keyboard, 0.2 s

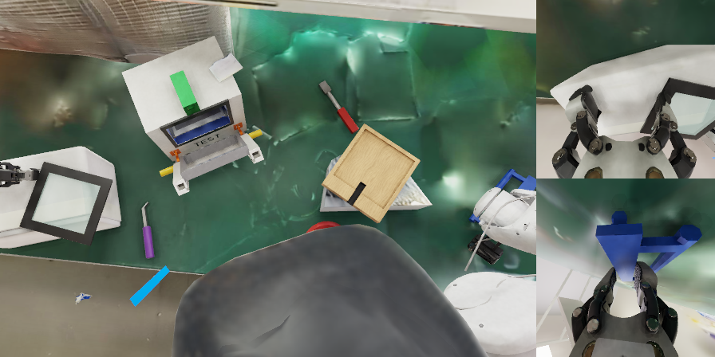R 600 996 129, 52 84 13, -69 32 65, 31. L -550 839 188, 1 97 23, 100 0 -3, 98. Camera 1038, 0 98 21, 100 0 0

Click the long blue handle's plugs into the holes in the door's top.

R> a6 r30 s3 i2 e4 j1 x31 L> d2 r22 s10 i2 e1 j2 x20
